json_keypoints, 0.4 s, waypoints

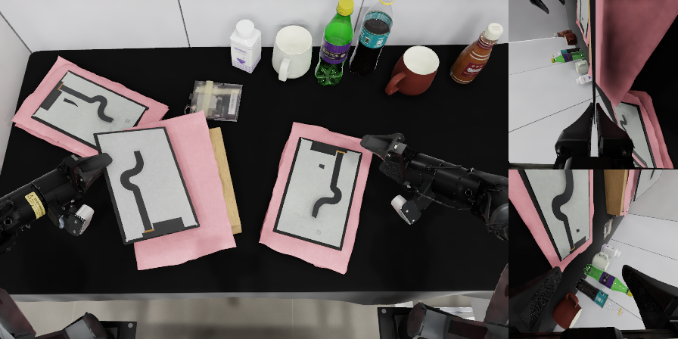R 315 -244 123, 59 63 -50, 15 53 84, 100. L 310 271 150, 65 -65 -39, -12 42 -90, 3. Camera -11 -3 857, 39 0 -92, -4 -100 -1
{"right": {"points": [244.1, -319.4, 183.2, 306.3, -275.2, 72.9, 323.7, -212.0, 173.0]}, "left": {"points": [231.4, 349.0, 197.7, 308.3, 276.1, 140.1, 311.0, 266.3, 160.9]}}

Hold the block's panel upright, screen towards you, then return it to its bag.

{"right": {"points": [204.9, -337.0, 131.5, 273.0, -295.8, 23.6, 293.8, -236.8, 125.5]}, "left": {"points": [228.8, 346.0, 202.6, 305.6, 271.4, 147.6, 307.9, 263.1, 165.6]}}
